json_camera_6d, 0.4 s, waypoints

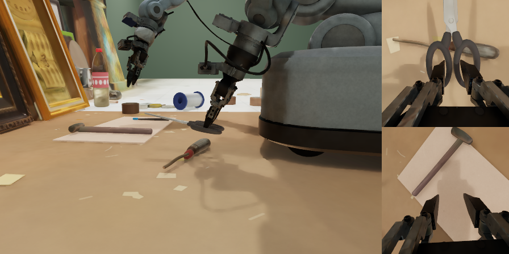R -211 -155 1088, -21 95 -24, -59 7 80, 40. L 39 -5 730, -42 87 26, 26 -16 95, 24. Camera 215, 0 -98 -19
{"right": {"position": [-0.211, -0.155, 1.088], "rotation": [-0.779, -0.307, -0.547, -0.592, 0.071, 0.803], "gripper": 0.040}, "left": {"position": [0.039, -0.005, 0.730], "rotation": [-0.868, -0.469, 0.160, 0.262, -0.161, 0.952], "gripper": 0.024}}

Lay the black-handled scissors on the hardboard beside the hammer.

{"right": {"position": [-0.166, -0.155, 1.140], "rotation": [-0.685, -0.263, -0.679, -0.713, 0.051, 0.700], "gripper": 0.041}, "left": {"position": [0.006, -0.018, 0.793], "rotation": [-0.859, -0.491, 0.147, 0.257, -0.165, 0.952], "gripper": 0.000}}
